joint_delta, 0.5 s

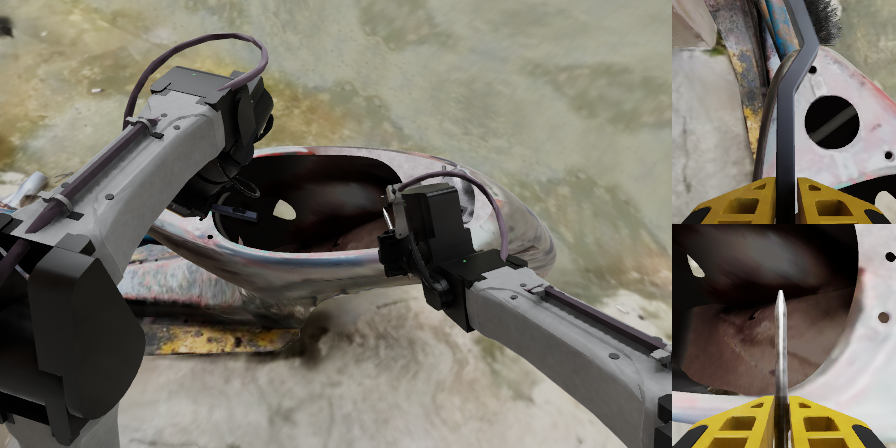R joints 14 91 44 -6 5 3, 373 -148 611, 61 8 -79, 16 -99 2, 6. L joints -19 126 113 -80 -37 -93, 428 190 682, 15 59 -79, 96 -28 -2, 9. Camera 108 -7 1168, 47 -7 -88, -7 -100 4

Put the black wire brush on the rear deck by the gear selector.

R618531623470565586494 L502429406559496560491
